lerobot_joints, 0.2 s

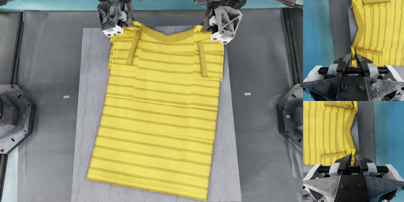R joints -43 1 25 25 46 -55, 232 -134 132, 2 45 -89, 100 -6 0, 13. L joints 40 13 9 -25 51 56, 248 66 127, -4 -45 -89, -100 6 2, 13. Camera -176 -11 790, 29 3 -96, 1 -100 -2
{"right_j1.pos": -43.4, "right_j2.pos": 1.1, "right_j3.pos": 25.5, "right_j4.pos": 25.1, "right_j5.pos": 45.9, "right_j6.pos": -55.0, "right_grip.pos": 19, "left_j1.pos": 40.2, "left_j2.pos": 12.6, "left_j3.pos": 9.4, "left_j4.pos": -24.8, "left_j5.pos": 51.0, "left_j6.pos": 56.2, "left_grip.pos": 19}

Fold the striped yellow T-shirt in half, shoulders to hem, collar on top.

{"right_j1.pos": -43.4, "right_j2.pos": 1.2, "right_j3.pos": 25.3, "right_j4.pos": 25.2, "right_j5.pos": 46.0, "right_j6.pos": -55.2, "right_grip.pos": 0, "left_j1.pos": 39.7, "left_j2.pos": 12.5, "left_j3.pos": 9.1, "left_j4.pos": -25.0, "left_j5.pos": 51.1, "left_j6.pos": 56.4, "left_grip.pos": 0}
